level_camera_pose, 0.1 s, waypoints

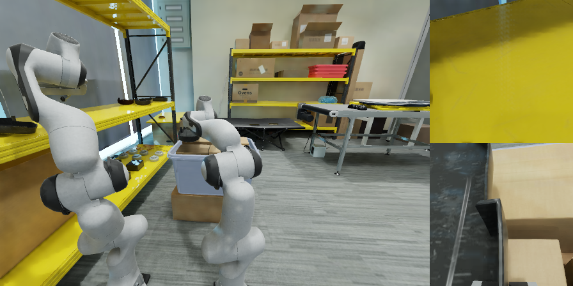R -92 300 1098, -14 83 54, 99 17 -1, 5. L -681 56 747, -61 73 29, 48 6 88, 48. Camera 943, 0 32 95, 100 0 0
R477575524486583554599517499005 L330514437439573529548506588048

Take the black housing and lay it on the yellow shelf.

R479567514469584545593517534000 L355517449457573553581506558051
